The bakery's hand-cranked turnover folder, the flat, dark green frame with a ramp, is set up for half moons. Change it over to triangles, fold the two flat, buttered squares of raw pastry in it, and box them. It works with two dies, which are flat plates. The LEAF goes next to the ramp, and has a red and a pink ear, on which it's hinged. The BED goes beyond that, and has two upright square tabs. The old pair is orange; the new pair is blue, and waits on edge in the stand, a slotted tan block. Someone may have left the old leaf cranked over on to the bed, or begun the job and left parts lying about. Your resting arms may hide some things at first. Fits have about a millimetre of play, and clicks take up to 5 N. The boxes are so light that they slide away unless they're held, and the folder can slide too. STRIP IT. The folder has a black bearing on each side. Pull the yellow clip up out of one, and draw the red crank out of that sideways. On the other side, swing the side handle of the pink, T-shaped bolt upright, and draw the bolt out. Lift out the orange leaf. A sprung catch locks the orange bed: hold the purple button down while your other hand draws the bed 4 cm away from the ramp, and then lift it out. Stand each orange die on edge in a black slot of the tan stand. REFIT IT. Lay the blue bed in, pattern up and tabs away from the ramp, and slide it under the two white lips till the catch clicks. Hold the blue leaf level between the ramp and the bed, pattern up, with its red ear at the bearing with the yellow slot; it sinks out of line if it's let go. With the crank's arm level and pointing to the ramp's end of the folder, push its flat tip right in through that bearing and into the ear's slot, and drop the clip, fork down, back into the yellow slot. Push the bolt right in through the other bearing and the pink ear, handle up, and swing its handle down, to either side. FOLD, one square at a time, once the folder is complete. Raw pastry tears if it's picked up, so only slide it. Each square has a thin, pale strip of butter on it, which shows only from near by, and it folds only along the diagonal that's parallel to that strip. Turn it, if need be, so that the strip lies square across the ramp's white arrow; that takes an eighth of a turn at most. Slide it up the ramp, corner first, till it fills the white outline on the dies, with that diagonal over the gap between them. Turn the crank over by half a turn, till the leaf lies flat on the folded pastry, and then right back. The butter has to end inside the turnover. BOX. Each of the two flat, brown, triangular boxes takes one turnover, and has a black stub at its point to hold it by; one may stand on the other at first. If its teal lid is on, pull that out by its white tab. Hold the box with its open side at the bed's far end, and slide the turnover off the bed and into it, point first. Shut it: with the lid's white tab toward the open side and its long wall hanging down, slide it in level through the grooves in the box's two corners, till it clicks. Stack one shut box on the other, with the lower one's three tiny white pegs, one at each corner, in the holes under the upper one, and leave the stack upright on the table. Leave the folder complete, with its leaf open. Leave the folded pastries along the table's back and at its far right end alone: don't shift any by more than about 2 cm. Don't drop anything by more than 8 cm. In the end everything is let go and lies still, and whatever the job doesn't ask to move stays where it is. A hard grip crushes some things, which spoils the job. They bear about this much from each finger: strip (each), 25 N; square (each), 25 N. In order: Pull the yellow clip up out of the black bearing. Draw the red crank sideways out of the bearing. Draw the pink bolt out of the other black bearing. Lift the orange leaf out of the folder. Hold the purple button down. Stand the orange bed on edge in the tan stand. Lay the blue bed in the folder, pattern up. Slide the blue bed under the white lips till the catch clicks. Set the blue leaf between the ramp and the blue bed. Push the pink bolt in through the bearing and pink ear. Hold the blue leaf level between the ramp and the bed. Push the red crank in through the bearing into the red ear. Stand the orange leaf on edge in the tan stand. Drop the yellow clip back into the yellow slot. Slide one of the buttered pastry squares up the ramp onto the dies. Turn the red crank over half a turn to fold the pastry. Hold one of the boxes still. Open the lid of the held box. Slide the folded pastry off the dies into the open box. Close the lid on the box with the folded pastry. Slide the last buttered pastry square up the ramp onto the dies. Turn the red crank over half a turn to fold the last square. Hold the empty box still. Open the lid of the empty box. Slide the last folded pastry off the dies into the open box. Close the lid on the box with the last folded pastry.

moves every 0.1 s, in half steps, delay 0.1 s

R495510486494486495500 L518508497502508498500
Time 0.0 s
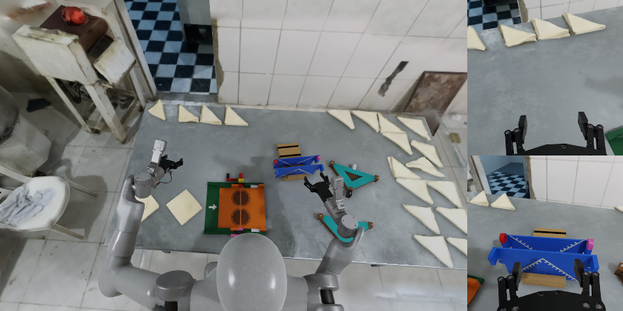C561 R593754366474528593596500527071e586778242 L431755389522560577597498474070e397742266

R490520473489474489500 L534514495502518498500
R492542447478452480500 L567536489502534498487
R484558427470434472500 L591546487506548496487
R491566418467428465500 L609556481505556494480e499488514
R487566417467424465500e652376500 L615560481505560494487
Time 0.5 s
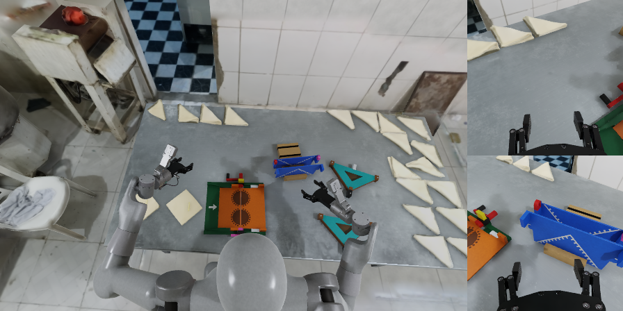C561 R587763354446547570577495563071e606768239 L447762386546555569585496447057e396740267

R488558429469434470500e625376512 L621560482507562493481
R497554438472446472500 L623560482507562491487
R497534460482464481500 L623558482507562491488
R502518478491480489500e541432513 L623556484507562491494
R501506490496492496500e526450504 L621552484507560491500
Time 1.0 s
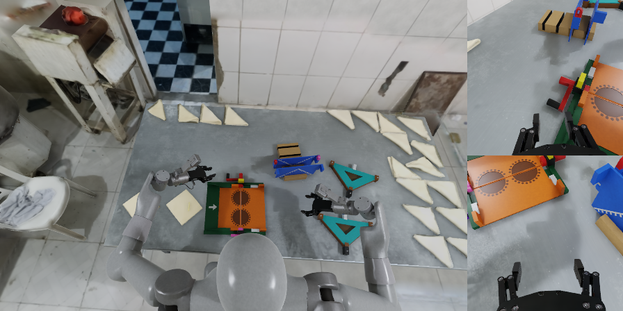C561 R584774339433569528538499592071e631744241 L478778381581547536542496410033e405744280

R506508496 L617552486505558492500
R502506498 L594540490505546494500
Re514466499 L572528496504534496500
Re518456497 L540518499502520498500
R506506496 L526510500502512500500e528480528
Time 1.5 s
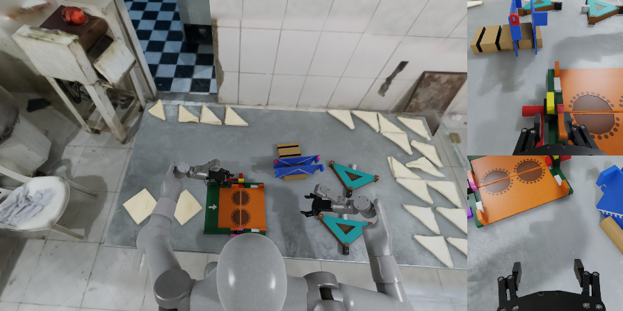C561 R584775339433570526536500593071e635737241 L502788377591541501502499400032e427746300

L508504501e507484513
Re506482500
Re508480501
hold
hold
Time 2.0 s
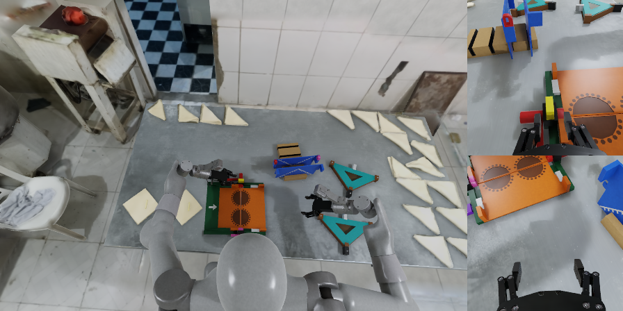C561 R584775338434571526536500593071e636733241 L504789377591541498498500400032e430744303

hold
hold
hold
hold
hold
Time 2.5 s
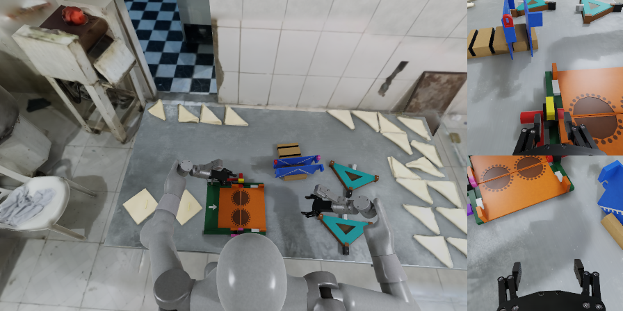C561 R584775338434571526536500593071e636732241 L504789377591541498498500400032e431744303

hold
L514504501
L526510502502498500500
L534516501
L536524495
L530522496
L522518496e509494507
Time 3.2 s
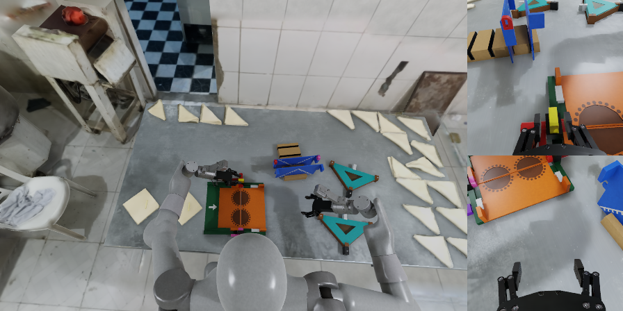C561 R584775338434571526536500593071e636732241 L510792378591541499499501400032e433745304

L510512499e500492506
L500506500
L498500500500500502468
L500500500500500502468
L500502500500500500480
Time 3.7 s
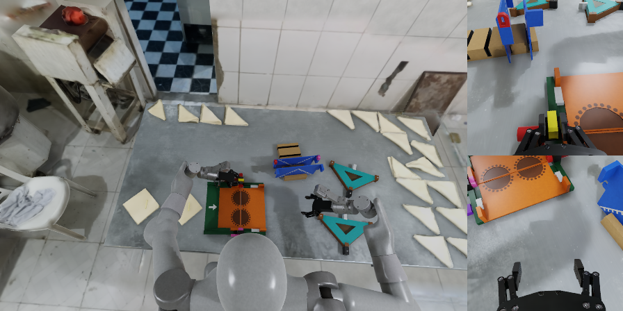C561 R584775338434571526536500593071e636732241 L512793377591541499498501400016e434744305

L500502500498500500489
L500502500498500500489
L500502498500500500489
hold
hold
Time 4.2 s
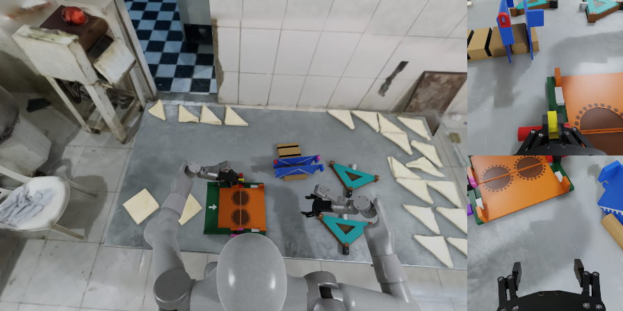C561 R584775338434571526536500593071e636732241 L512793377591541499499501400011e434744305

hold
hold
L500484500
L500468500
L500460500
L502458502
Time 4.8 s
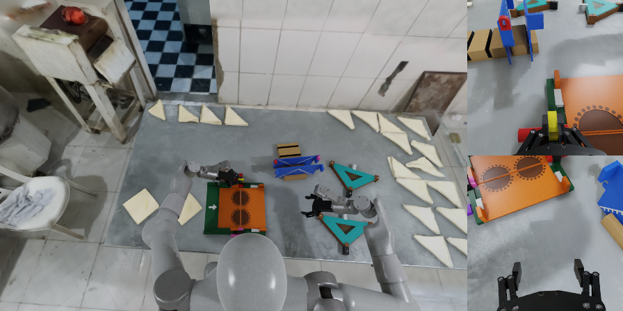C561 R584775338434571526536500593071e636732241 L512791377591541499499500400011e432743304

L500468502500500502490
L498478500
L492484499503500510490e476472504
L490486497501500516490e470464504
L469484488501500542490
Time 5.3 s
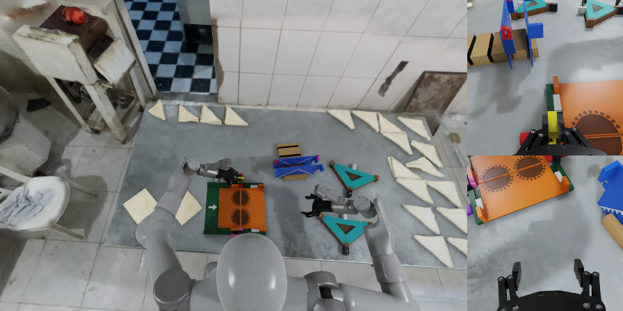C561 R584775338434571526536500593071e636732241 L511785376589546499499500400011e427739304

L456482479503500562490
L437488469506502574490
L425506462504502578490
L418516458502502580490
L420516458502502580490
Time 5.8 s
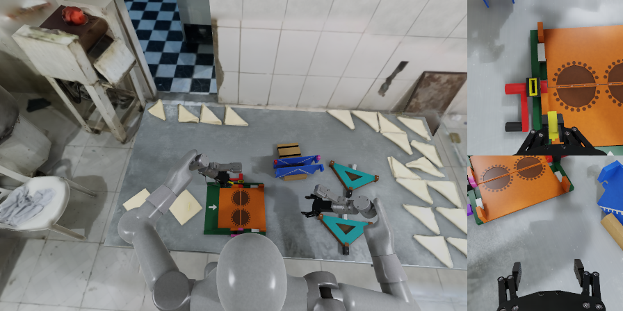C561 R584775338434571526536500593071e636732241 L496787369547588500500500400011e420722306

L427520460503502582490e541406533
L431526461502502580490e565408539
L444526474503504566490
L461528483502502552490
L479528490501500532490
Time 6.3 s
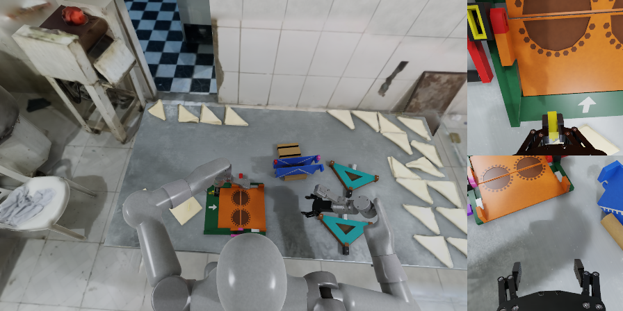C561 R584775338434571526536500593071e636732241 L479794360483599501499500400011e431705313

L490528497501502518490e545484512
L494524500501500508490e531484508
L494516504
L498508504
L500504500
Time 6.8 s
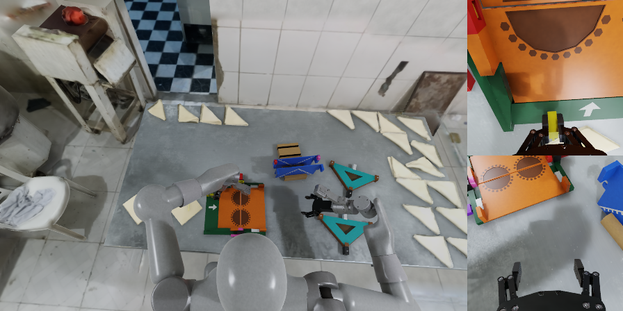C561 R584775338434571526536500593071e636732241 L476800359471596501498501400011e439703316

L500502500500500500521
L500500500500500500521
L500500500500500500517
hold
hold
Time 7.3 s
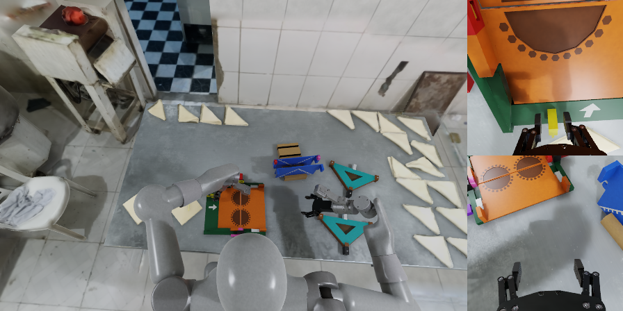C561 R584775338434571526536500593071e636732242 L476801359471596501498501400030e439703316

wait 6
R485504509505490492500 L508482501
R469508519509480485500 L516464501
R439512539518460470489e513456587 L520456500
R418514557527446458489e486516622 L518460497500500498500e516452497
R396508579536432449483e456560654 L515472489499500490500e497456492
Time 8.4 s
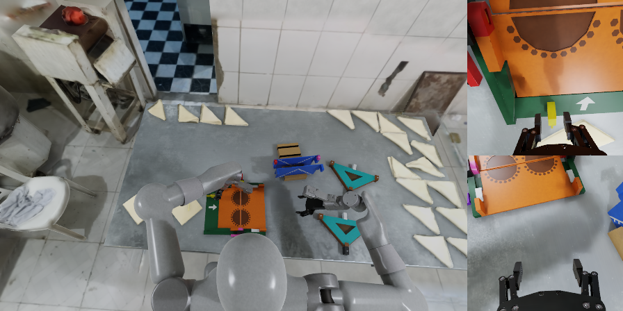C561 R577780341439577519521492597066e637728251 L479795358472596500499500400030e439699315

R367506595541418442489e433562684 L507476489503502488500
R348504607547408436485e421522707 L509486465502500474500
R339500611549402432490e407480714 L516490449501500462500
R342500611550402430485e392450707 L518492420497500442490e354532432
R348500609548404430489e375436689 L526494398496500424490e333554397
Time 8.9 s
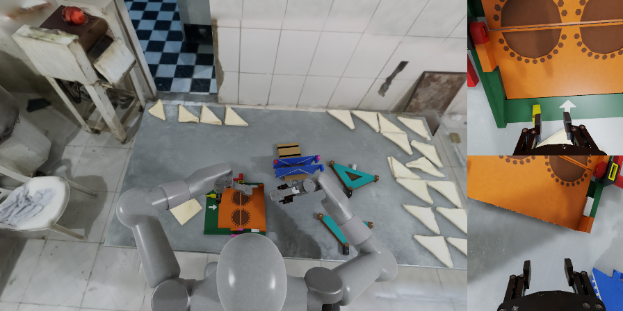C561 R554787356465593513461472588044e625735281 L483791350495600501498501400029e425697308

R359498598543414436492e366438653 L523500386497498418493
R372500583536426447500 L522508382497498416500
R385510570530432451500 L522518382495498418500
R385516564528434452500 L519526384494498422500
R404514552525446462500e383454546 L512530403493500438500
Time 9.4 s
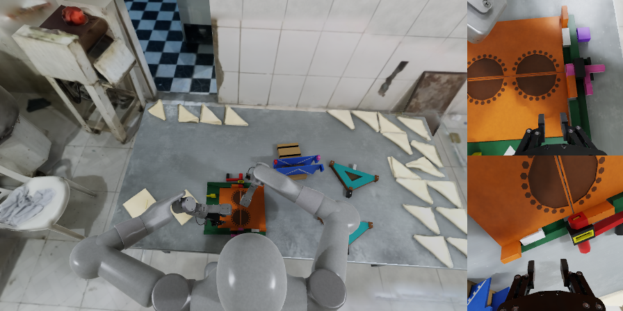C561 R524791378499594533405489530035e595724313 L491792323565576501498503400021e393712278

R421510539520456470500e406452530 L506530423494498454500
R458498531514474479500 L502520454498498472500
R471496516507486487500 L500516470497498484500
R489500509504494494500 L499506490500500494500
R494498504e492482503 L498504496
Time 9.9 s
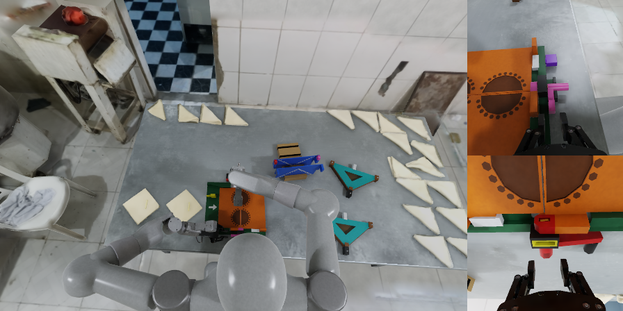C561 R511794385507589545400506503035e576718319 L493796309585552499499501400021e389717266

Re498484502
R500494504
hold
hold
hold
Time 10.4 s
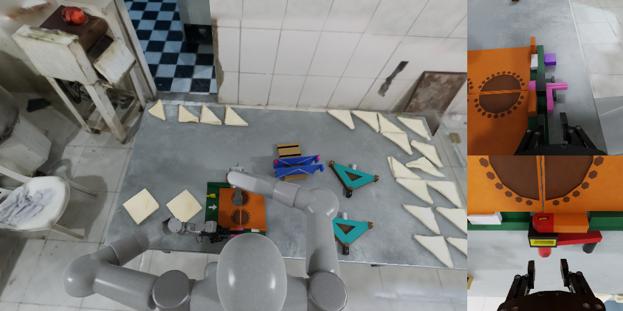C561 R510793386507589546400507502035e575717319 L493796309585552499499501400021e389717266

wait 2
R504512504 L504498500498500504500
R507524509502500498500 L508496499499500508500
R509536511 L514494499
R505542508e484502501 L514498501502500502500
R504536506e486496501 L524512500
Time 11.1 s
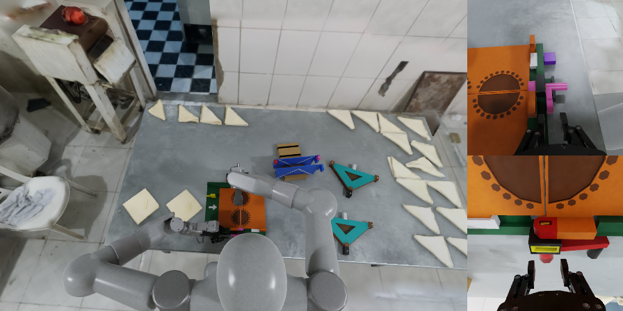C561 R511798387507588546400507502035e574718319 L494796309583556499499500400021e389717267

R505520508 L536520499
R502508504 L534522493
L526520494
R500502500500500500474 L514512497
R500502500500500500474 L504506498
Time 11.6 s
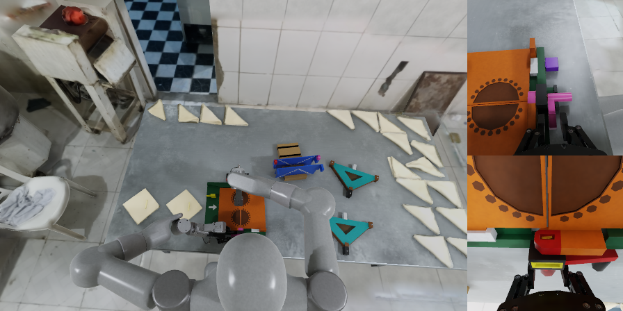C561 R512802388508588547400508502031e573717319 L501799309583556499499501400021e391719272

R500502500500500500482 L500504500
R500502500500500500489
R500502500500500500489
R500502500500500500489
L500502498498500500478
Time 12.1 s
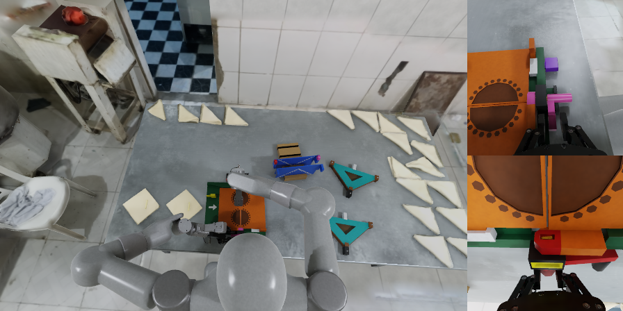C561 R512802389508588547400508502020e573717319 L501800309583556499498501400021e391720273

L500502498498500500478
L500500500500500500488
L500500500500500500492
L500500498500500500492
L500500498500500500492
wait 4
R500500502500500502490
R500498506500498506490
R501498510500498506490
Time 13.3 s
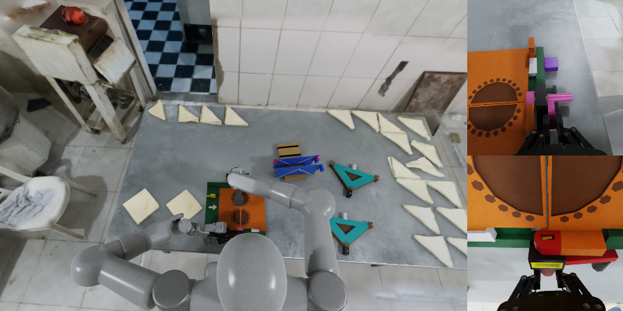C561 R512802389507588547400507502020e573718319 L501800309583556499499500400009e391720273

R501498514
R502498522500500502490
R502498528502500504490
R503496532
R500496530
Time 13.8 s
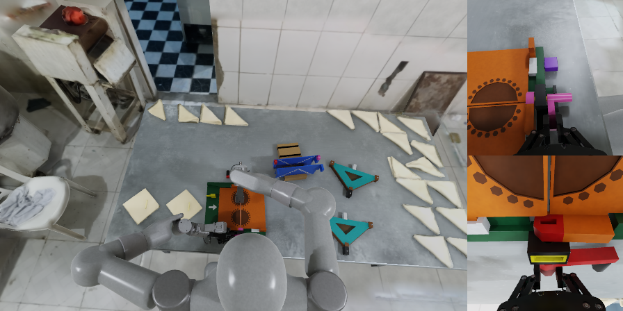C561 R512802394503588547400503501020e573718319 L501800309583556499499500400009e391720273

R500496528
R500496522500500502490
R501498514
R501500508500500502490
R498504504500500506490
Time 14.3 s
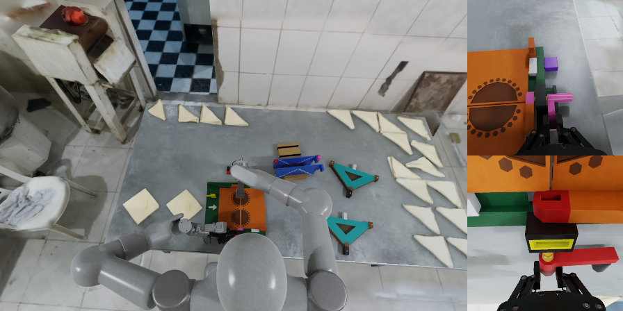C561 R512802399502588548400502501020e570718319 L501800309583556499499500400009e391720273

R498508502501500508490
R502504500
R502500500
R500498500498500500515
R500498500500500500515
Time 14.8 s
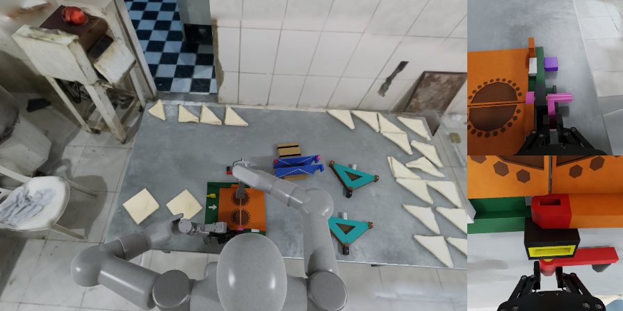C561 R512803399499588548400499501020e572719319 L501800309583556499499500400009e391720273

R498498500500500500513
hold
hold
hold
hold
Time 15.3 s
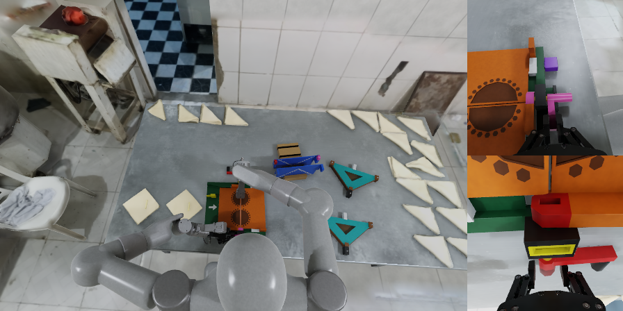C561 R512803399499588547400499501034e572719319 L501800309583556499499500400009e391720273

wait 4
R500480496
R499460490
R499452490500502502500
R501458492498504504500
R499470490493510509500
R499480490489516511500
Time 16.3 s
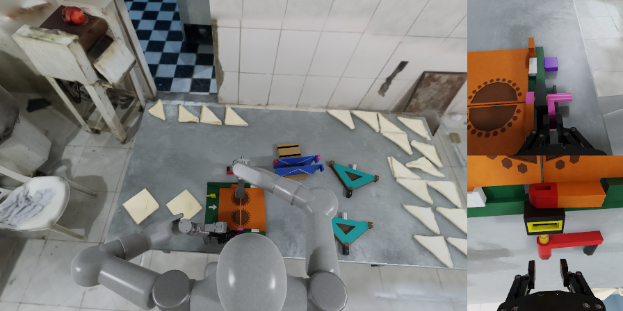C561 R511795396499589545400497503034e574716319 L501800309583556499499500400009e391720273

R499484482480532524496
R498486474469546535500
R500490470461554539491
R497492468459558541493
R497496466457560544495
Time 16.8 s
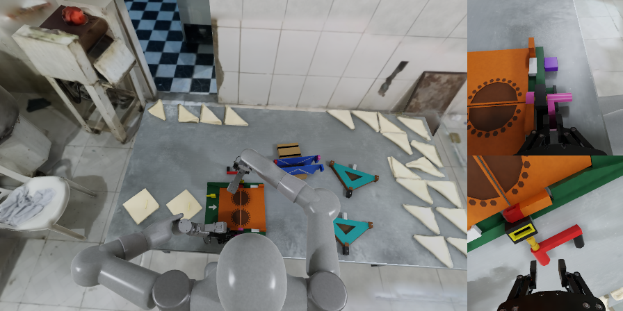C561 R510791389486596523412477542027e578717319 L501800309583556499499500400009e391720273

R499500466457560544500
R501506466455562544500e547524486
R499512464455560544500e555528482
R505516467459560541500
R501522464457560542500
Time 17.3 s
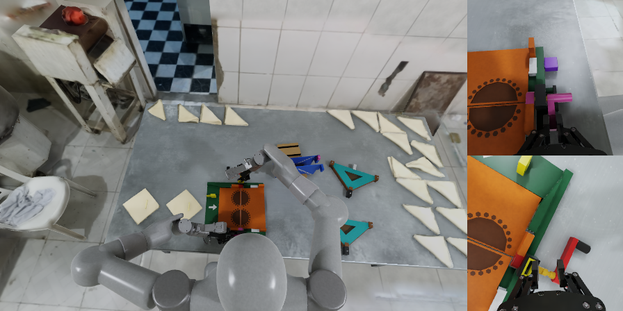C561 R507790380453588502460476588025e587725315 L501800309583556499499500400009e391720273

R503524466459552537500
R501524468465546535500
R502518478478532522500
R507518483485518511500
R502506494495506506500
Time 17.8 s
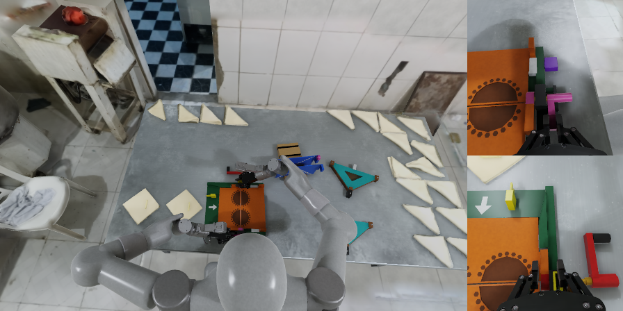C561 R506794373431572502501499600025e599737307 L501800309583556499499500400009e391720273

R504504498
hold
hold
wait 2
R492512501
R482524501
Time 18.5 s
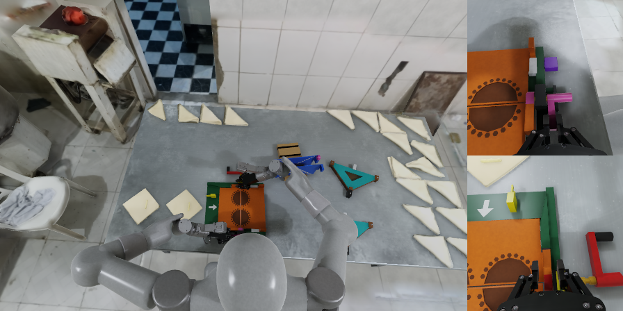C561 R506794373429571502503500600025e599738306 L501800309583556499499500400009e391720273

R472532498
R468534497498500500500
R474528496
R480522498
R490512499
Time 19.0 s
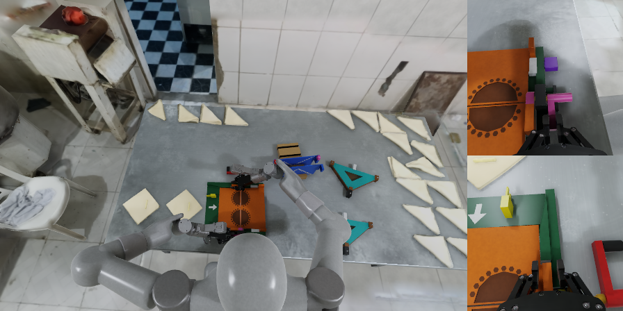C561 R501800373429570502503500600025e594741307 L501800309583556499499500400009e391720273

R496506498
R500504498500498500475
R500504498500498500476
R500504498500500500486
R500502500500500500489
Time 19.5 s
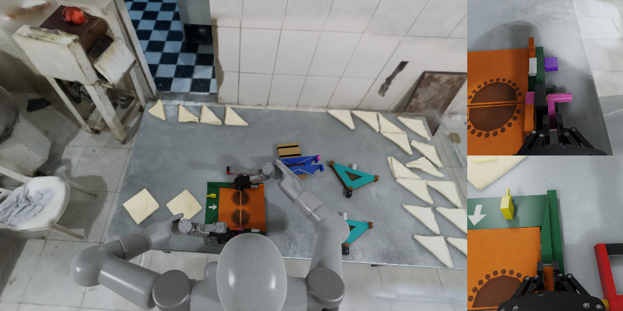C561 R500801373428570501502500600012e593741307 L501800309583556499499500400009e392720273

R500502500500500500489
R502502500500500500489
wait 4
L500496500499500518491
L502490500501500536491
L506482500502502554492
L508478501501502564492
L512476501503502566492
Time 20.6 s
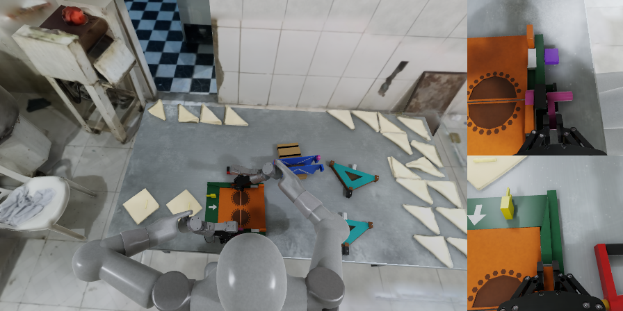C561 R500801373428570502502500600012e593741307 L502798309563578499500499400009e395716280

L516476501503504566492
L520478500503504566492
L524480502503504566492
L522486500502506550492e668366593
L516488505505504542492e657366557
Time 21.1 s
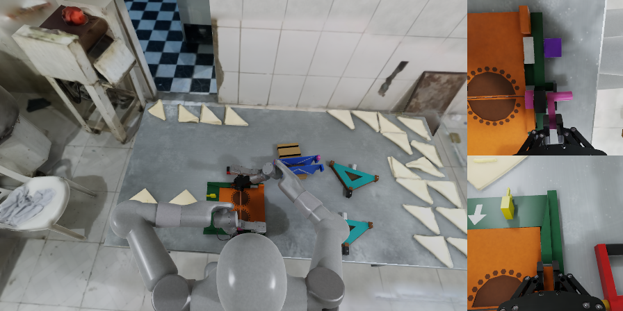C561 R499801373428570501502500600012e593741307 L504794308511599499500499400009e421708308

L511492507506504524492
L507496507505502510492
L506498496e532456497
L505498486e534444493
L504496476
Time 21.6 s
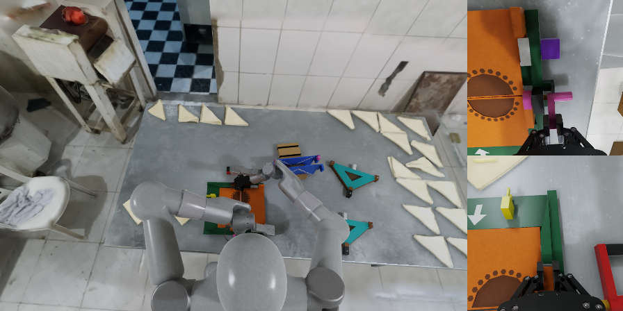C561 R499801373428570501502500600012e593741307 L506793307495600501499501400009e441690314

L503496466
L502498470e527458490
L502498476e531452487
L497496490
hold
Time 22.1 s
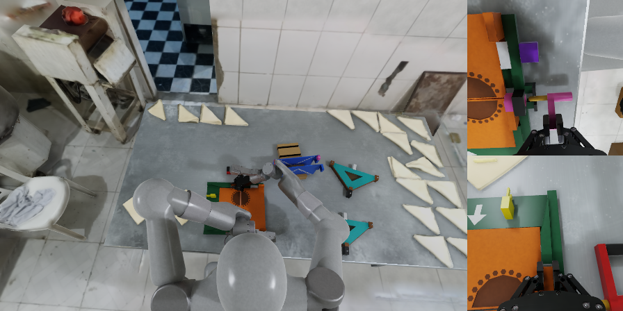C561 R499801373428570501502500600012e593741307 L506793300495600500499500400009e447681312

hold
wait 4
L498484500
L498470500
L498468502
L498474504500500498491e498458478
